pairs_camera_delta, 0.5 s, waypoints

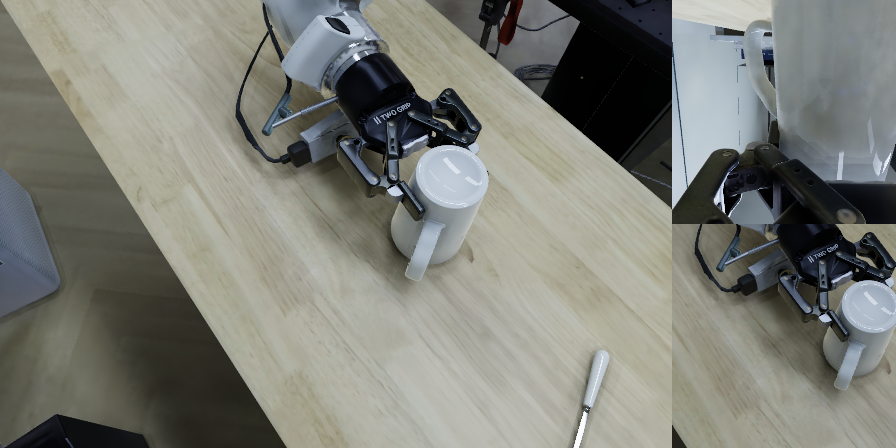R 112 -28 500, 52 79 -33, 85 -46 24, 73. Camera 535, 0 -45 -89

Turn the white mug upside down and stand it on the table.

position x=-2 y=-1 z=+7 rotation rx=+0.9 ry=-0.6 rz=-0.3 grip=-34
